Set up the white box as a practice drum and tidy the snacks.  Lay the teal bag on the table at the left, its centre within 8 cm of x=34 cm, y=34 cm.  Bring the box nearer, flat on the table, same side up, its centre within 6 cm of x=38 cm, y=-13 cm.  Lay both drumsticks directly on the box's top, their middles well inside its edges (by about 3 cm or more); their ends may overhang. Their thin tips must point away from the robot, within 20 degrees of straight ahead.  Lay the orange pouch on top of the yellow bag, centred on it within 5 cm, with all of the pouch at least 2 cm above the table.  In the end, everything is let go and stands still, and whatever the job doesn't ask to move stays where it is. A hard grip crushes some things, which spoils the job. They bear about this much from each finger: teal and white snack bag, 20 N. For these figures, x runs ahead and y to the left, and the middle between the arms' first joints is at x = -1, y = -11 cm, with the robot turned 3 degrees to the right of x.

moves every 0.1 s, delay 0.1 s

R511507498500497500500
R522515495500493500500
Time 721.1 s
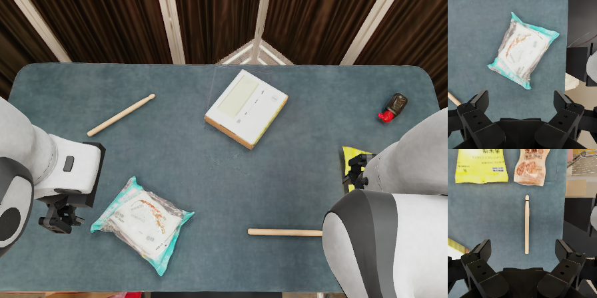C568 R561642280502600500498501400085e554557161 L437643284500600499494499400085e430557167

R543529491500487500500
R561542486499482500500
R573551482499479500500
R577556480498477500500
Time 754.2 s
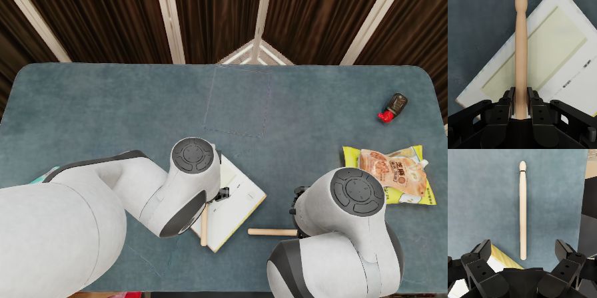C568 R544681276500600500498500400085e563550182 L489702296500600500600500500015e443555232

L499499499
L499499499
L499499499
L499499499
L499499499
L499499499
R503514500500500500465 L499498499500500501540
R506529500500500500465 L499498499500500501540
R510550500500500500465 L499498499500500501540
R513568501499499499480 L499497500500500500540
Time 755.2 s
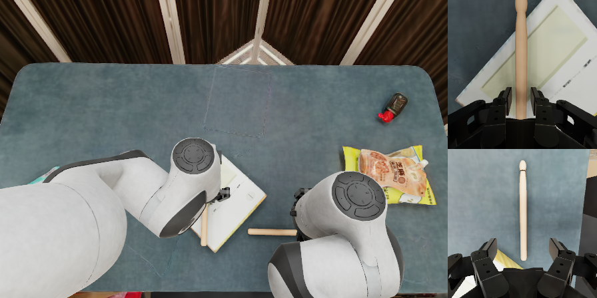C568 R545685276499600503497503400054e562550187 L490702296500600500600500499039e443555232

R512572502497499498500 L499483500500500500540
R510569503496499498500 L499468500500500500533
R507557505496499498500 L489445496500500500521
R504546506497499498500 L480426490501501499508
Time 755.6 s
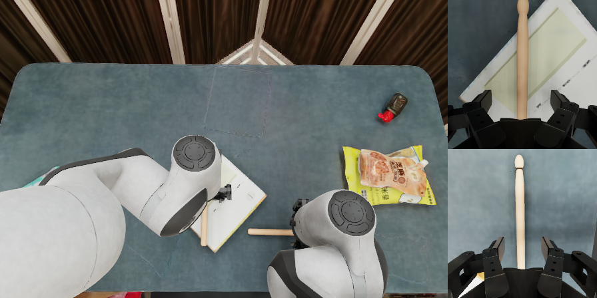C568 R548702274498600502497502400050e558549203 L489697296499600499600501501084e442553225

R502534509497499498500 L456430478
R501526510 L434442467502502499500
R500521510 L423463460
R500519509 L421479458
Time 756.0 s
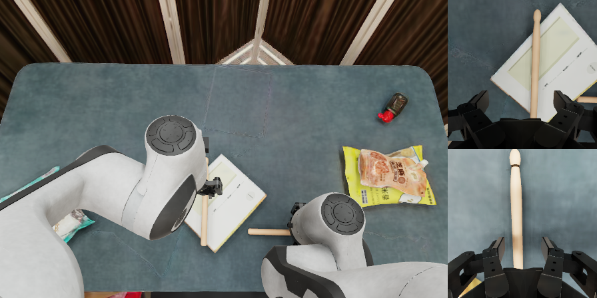C568 R548708274499600501497501400050e555551215 L476678292498600498600502500085e439550204

R499516507 L441490465
R499514507 L461496474
R498512507 L480499484
R498511507 L492501491
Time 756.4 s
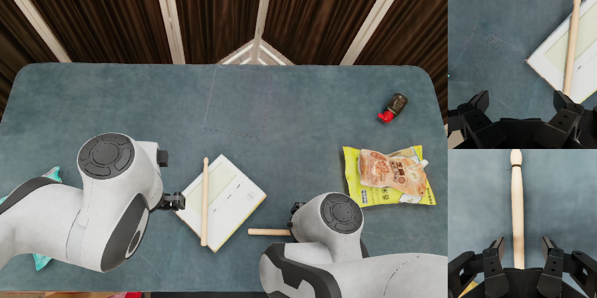C568 R548710274499600500497500400050e554551217 L461675284498600499600502500085e436550188

R498510507 L496502494
R498511506 L498503496
R499511505 L498503496
R501510502 L498503496
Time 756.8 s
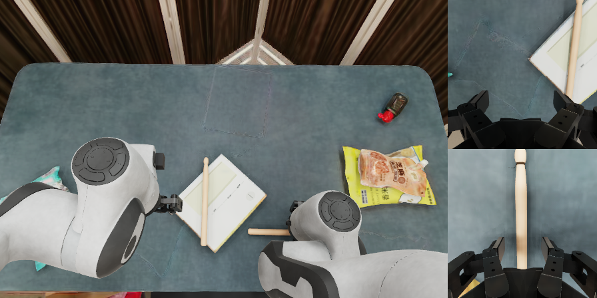C568 R548710276499600501498501400050e553552219 L461675283498600500600502500085e436551186

R502508500 L497502496
R502504499 L497501498
R502501499 L498500499
R501498499
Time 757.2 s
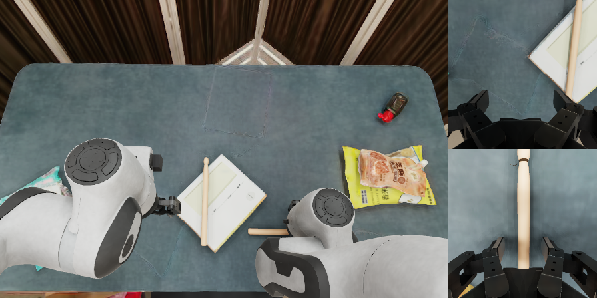C568 R548713276500600499498499400050e552553223 L460675282500600498600500499085e436551185

R501496499
R500496499
R500496499
R500496499
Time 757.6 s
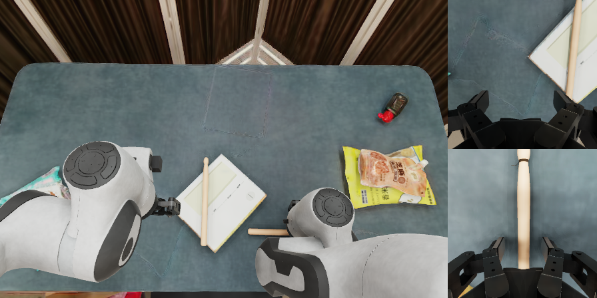C568 R548713276500600499498499400050e552553224 L460675282500600500600500499085e436551184

R500496499
R500496499
R500496499
R500496499
R500497498
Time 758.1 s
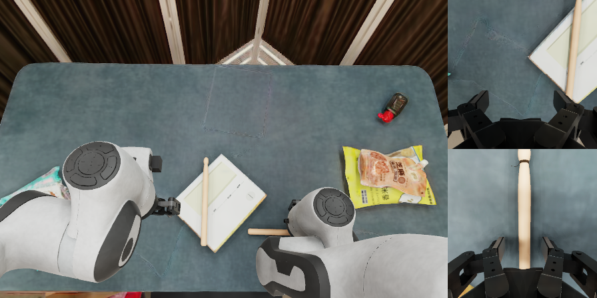C568 R548713277500600500498500400050e552553223 L460675282500600500600500499085e436551184

R500498497
R500499496
R500500496
R500500497
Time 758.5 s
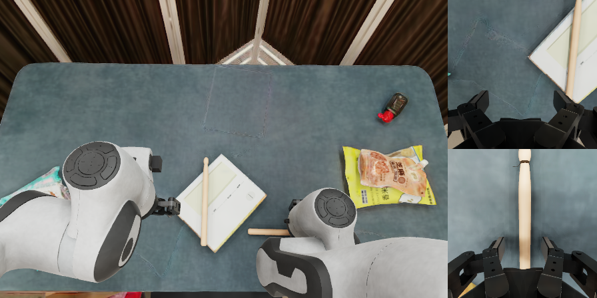C568 R548712276500600500498500400050e552553222 L460675282500600500600500499085e436551184

hold
hold
hold
hold
R500500501500500500460
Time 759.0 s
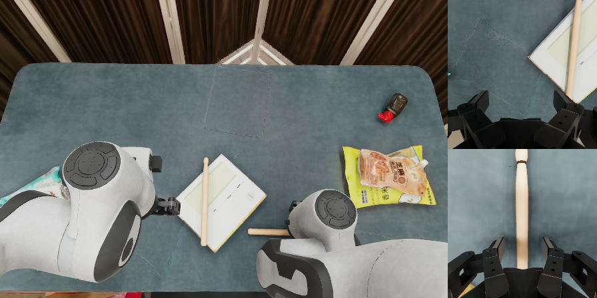C568 R548712276500600500498500400050e552553222 L460675282500600500600500499085e436551184

R500500501500500500460
R500500501500500500460
R500500501500500500465
R500500501500500500481
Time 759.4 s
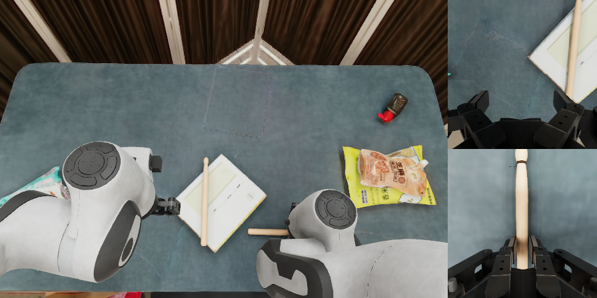C568 R548712276500600500498500400015e552553222 L460675282500600500600500499085e436551184

R500501501500500500485
R500501501500500500485
R500501501500500500485
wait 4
R500486501
R500472501
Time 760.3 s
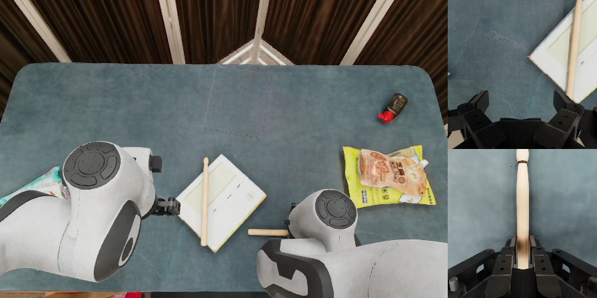C568 R548712276500600500498500400015e553552219 L460675282500600500600500499085e436551184

R499450502501499500490
R498432502
R484428508502485500490
R472430513503470500490
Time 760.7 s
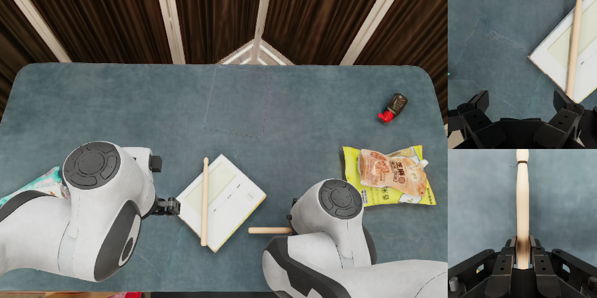C568 R547698277500600498503498400015e557550207 L460675282500600500600500499085e436551184

R457452519503453500490
R446475523502443500490
R441494525500437499490
R441505527499435498490
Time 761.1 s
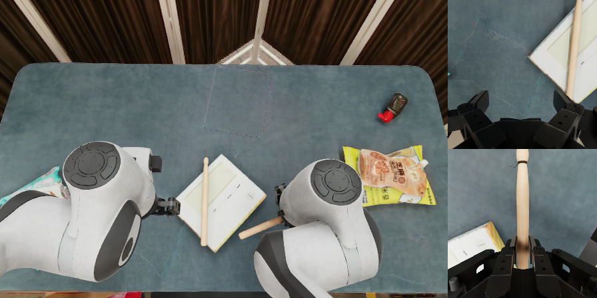C568 R534684283499600502553503415015e560549195 L460675282500600500600500499085e436551184

R442510531498435498490
R442513534497436498490
R446519534497441498490
R449523532498445498490
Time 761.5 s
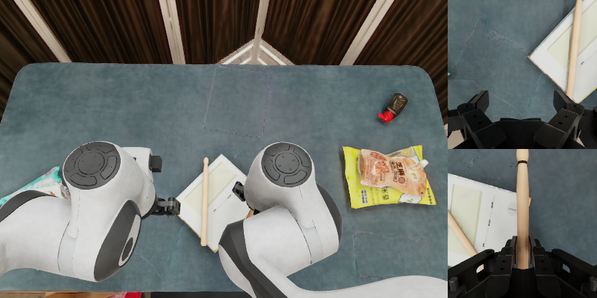C568 R517683290498600502595502468015e556549204 L460675282500600500600500499085e436551184

R464535523498463498490
R478543515498480498490
R488545510499492499490
R493542506499497499490
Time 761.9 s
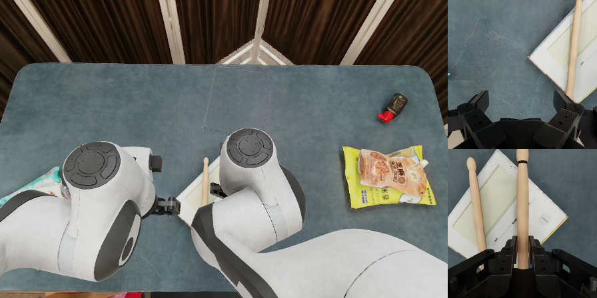C568 R510691295500600500600500499015e548551215 L461675283500600500600500499085e436551184

R494533505
R493525505
R493519506
R493516506
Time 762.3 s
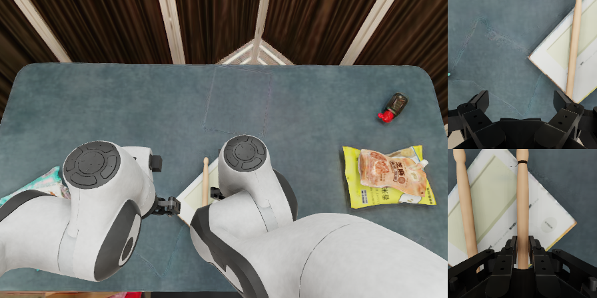C568 R510698295500600499600500500015e544553220 L461675283500600500600500499085e436551184

R494513505
R494512505
R494511505
R494510505
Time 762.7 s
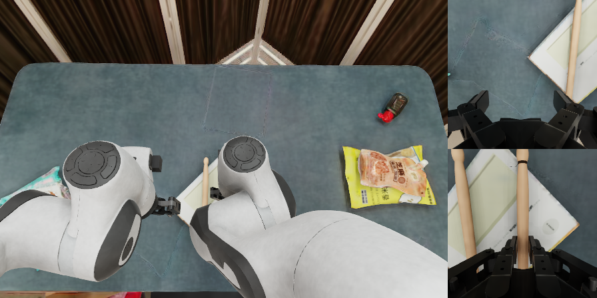C568 R510699295500600499600500500015e543554222 L461675283500600500600500499085e436551184

R494510505
R494510504
R495509504
R496507502
R497504501
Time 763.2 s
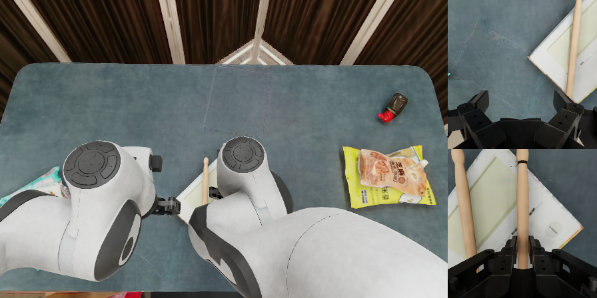C568 R509701296500600500600500500015e541555223 L461675283500600500600500499085e436551184

hold
R500498500
R501497500
R501498499
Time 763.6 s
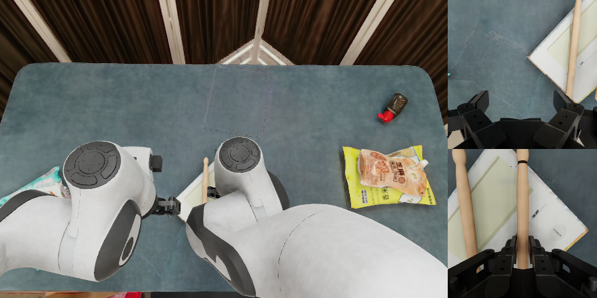C568 R508702297500600500600500500015e540555224 L461675283500600500600500499085e436551184

R502498499
R502498499
R502498499
R501498499
R500498498
R500498498
R500498498
R501498499
R501498499
R501498499500500500540
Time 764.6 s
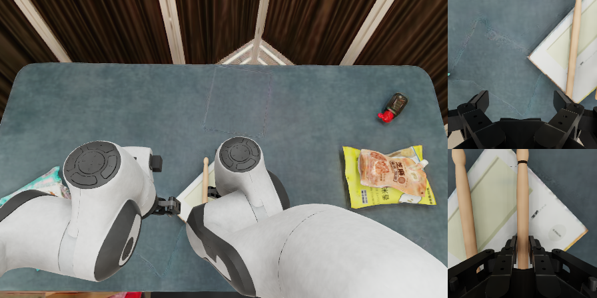C568 R508702297500600500600500500015e540555224 L461675283500600500600500499085e436551184

R501497498500500500540
R500497498500500500540
R501497498500500500540
R501485498500500500540
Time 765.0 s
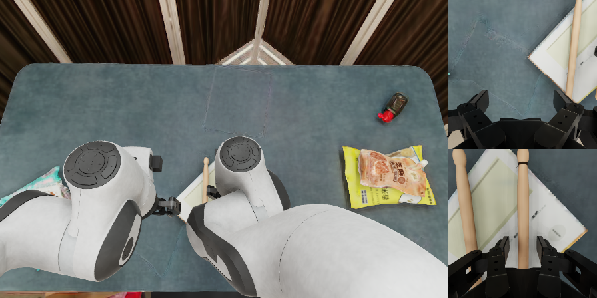C568 R508701297500600500600500500050e541555223 L461675283500600500600500499085e436551184

R501472497500500500534
R508450497500500500522
R515431498500500499509
R535426499
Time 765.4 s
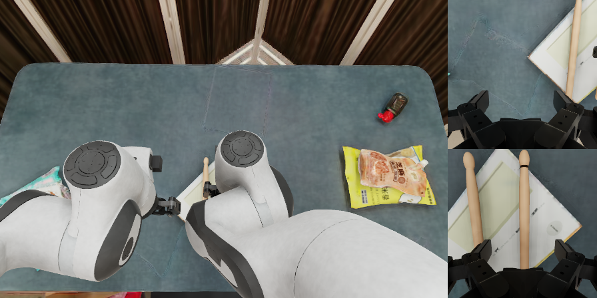C568 R508692296499600499600501500085e546552217 L461675283500600500600500499085e436551184

R553427500
R562442500
R564456499
R550475498
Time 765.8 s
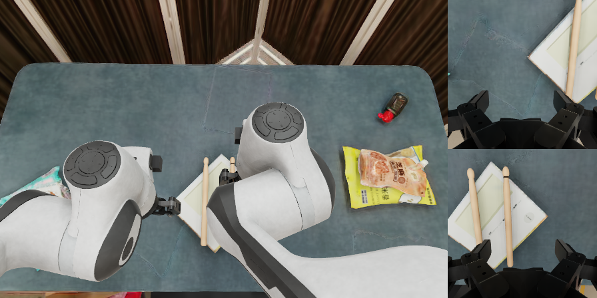C568 R522671297498600499600502499085e558549202 L461675283500600500600500499085e436551184

R535487498501499497500
R520496499501498497500
R511501500501498497500
R509502502501498496500
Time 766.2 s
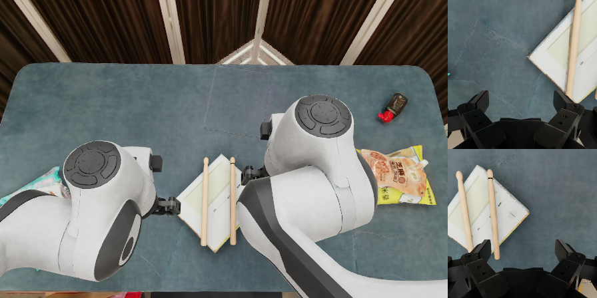C568 R529667296497600499600503499085e563549196 L461675283500600500600500499085e436551184

R509502502501499496500
R508501503501499496500
R508501503501499496500
R507501503501500497500
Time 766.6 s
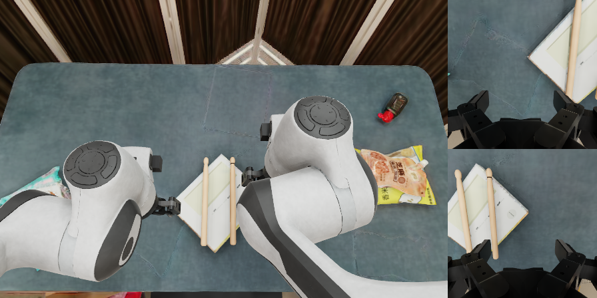C568 R530667296498600499600502500085e563549196 L461675283500600500600500499085e436551184

R505501502
R503501502
hold
hold
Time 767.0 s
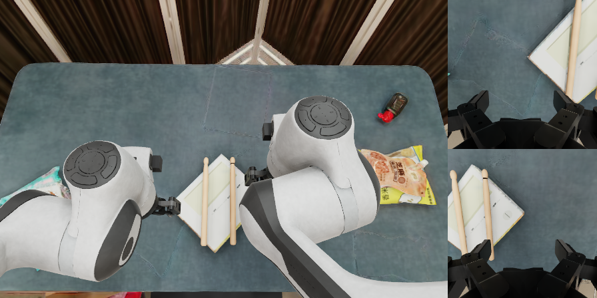C568 R531667296500600500600500500085e563549196 L461675283500600500600500499085e436551184

R499501500
hold
hold
hold
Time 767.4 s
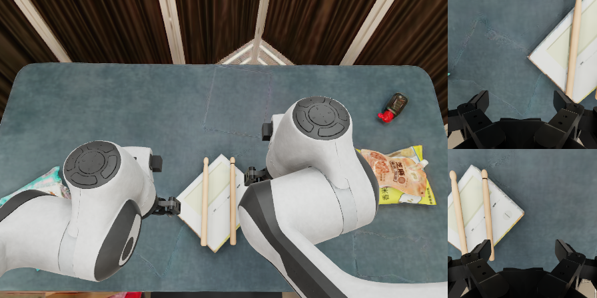C568 R531667296500600500600500500085e563549196 L461675283500600500600500499085e436551184

hold
hold
hold
hold
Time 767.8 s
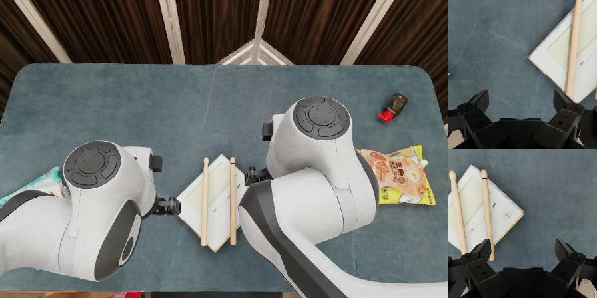C568 R531667296500600500600500500085e563549196 L461675283500600500600500499085e436551184

hold
hold
hold
hold
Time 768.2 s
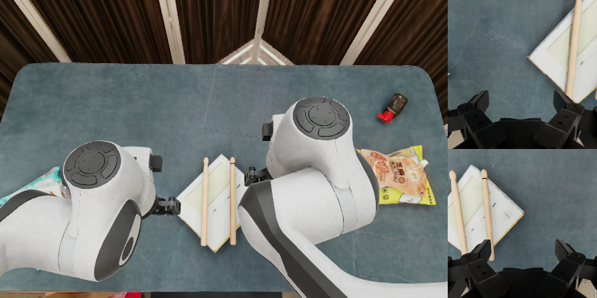C568 R531667296500600500600500500085e563549196 L461675283500600500600500499085e436551184

hold
hold
hold
hold
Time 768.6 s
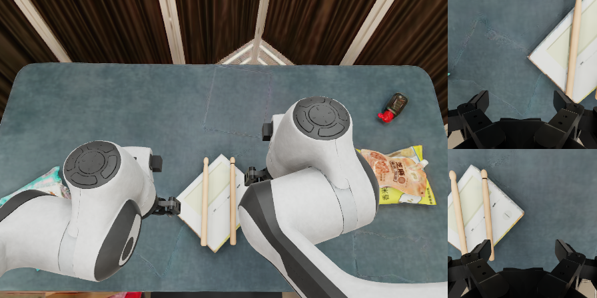C568 R531667296500600500600500500085e563549196 L461675283500600500600500499085e436551184

done
